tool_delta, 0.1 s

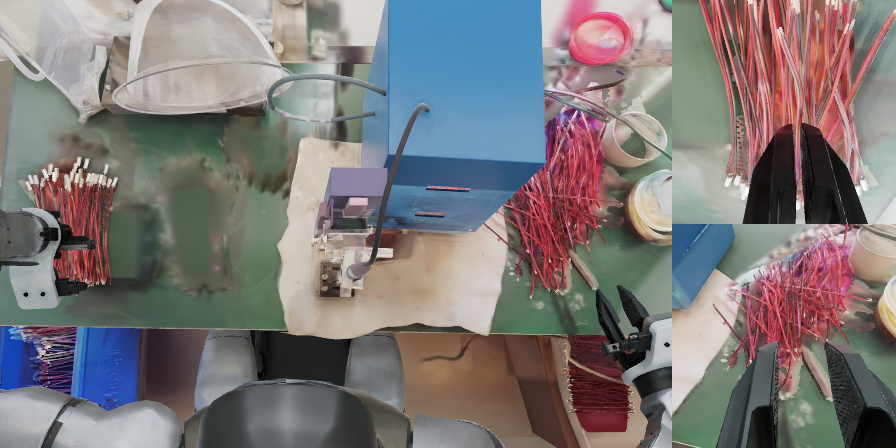R 396 740 0, -16 47 87, 98 1 18, 24. L -324 821 78, 0 100 10, -100 0 -5, 2. Camera 855, 6 99 12, 100 -6 0

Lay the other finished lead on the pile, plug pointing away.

R500500500500500500500 L500500500500500500513
